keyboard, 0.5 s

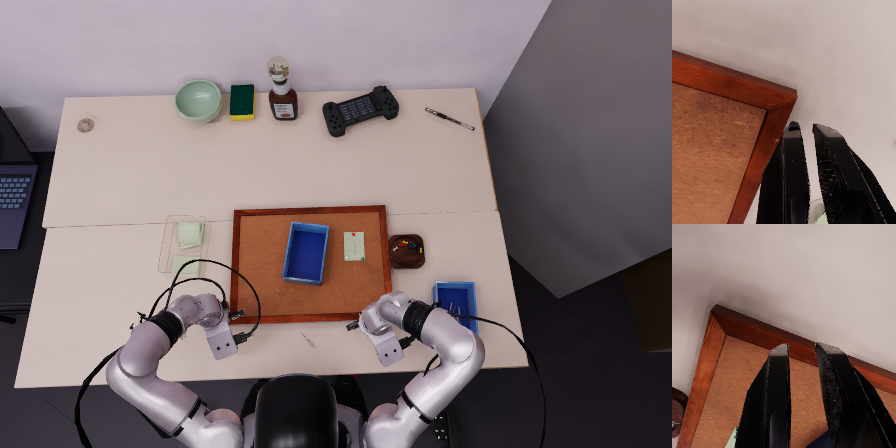R 87 1052 148, 0 100 1, -89 1 -45, 15. L -250 1069 164, -1 100 1, -93 0 -38, 7. Camera 1130, 1 94 35, 100 -1 0

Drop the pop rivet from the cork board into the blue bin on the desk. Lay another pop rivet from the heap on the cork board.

R> a71 f8 s12 q10 L> a59 r2 w16 e7 x1
